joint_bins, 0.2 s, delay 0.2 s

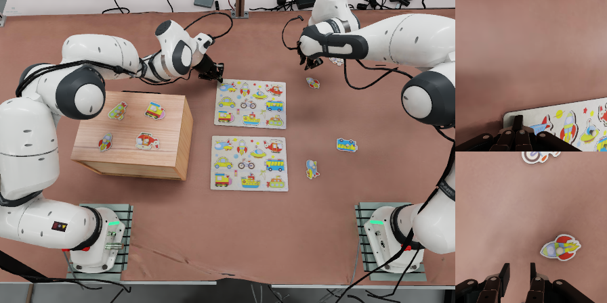R joints 21 40 0 -91 -1 132 80, 650 -268 67, 1 -1 -100, -85 -52 0, 29. L joints -11 53 -23 -90 -20 151 -6, 615 88 20, -1 -51 -86, -1 -86 51, 0. Camera -52 39 1041, 31 2 -95, 0 -100 -2

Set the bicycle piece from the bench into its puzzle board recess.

120 132 124 135 132 125 129 85 128 128 128 128 128 128 128 0
